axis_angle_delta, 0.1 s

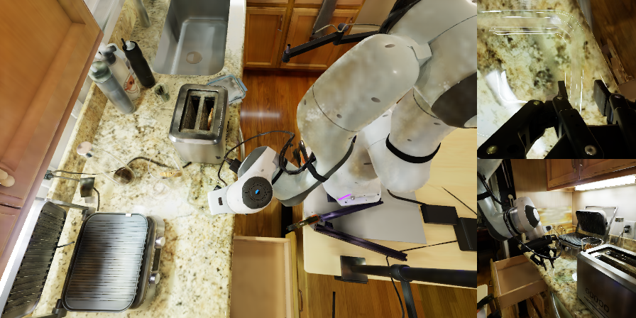R 435 122 62, 25 -15 -96, -85 45 -29, 34. Camera 380 305 859, 3 -40 -91, -100 -8 0

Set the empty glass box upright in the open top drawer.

position: 0.8 -0.1 -1.5; rotation: 0.93 -0.11 0.35 1.3
